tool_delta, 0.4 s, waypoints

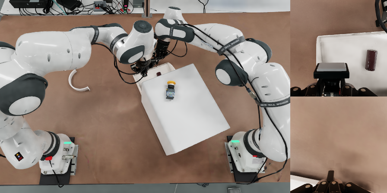R 72 995 630, -23 90 -38, 88 36 30, 0. L -14 855 480, 0 100 1, 95 0 32, 30. Camera 1024, -1 93 36, 100 1 0

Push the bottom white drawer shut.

R458492516501488507500 L485484474501498490470
